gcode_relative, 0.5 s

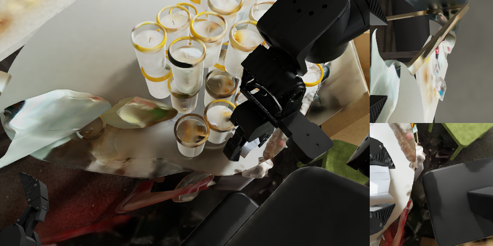R 195 -198 99, -12 3 -99, 21 98 0, 60. L 479 237 173, 95 -15 -27, -16 -99 -1, 108. Camera 159 35 686, 29 -28 -92, -70 -72 0

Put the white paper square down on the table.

T1 G91 G1 X1.1 Y0.2 Z-27.3 A-0.4 B-2.3 C0.1 S58.9
